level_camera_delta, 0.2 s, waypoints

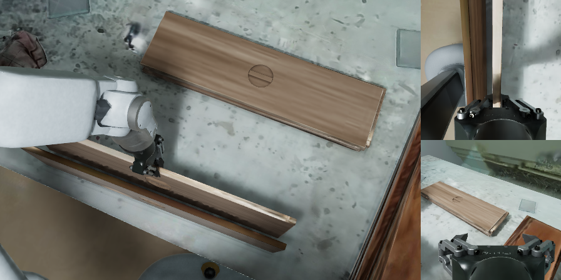R 479 812 89, -20 58 79, 97 1 23, 102. L -117 964 211, 14 98 -16, 36 11 93, 15. Camera 1151, 0 96 29, 100 0 0

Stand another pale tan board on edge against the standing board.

L499502497499500500485
